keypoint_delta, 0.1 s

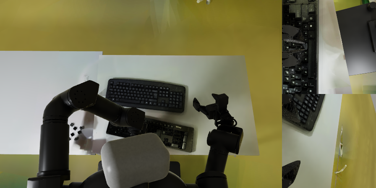R 323 1180 406, -21 59 78, 97 2 24, 92. L -20 1261 220, 0 100 0, -98 0 22, 14. Camera 1301, -1 94 33, 100 1 0

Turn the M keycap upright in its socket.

L499501500513500498486500504
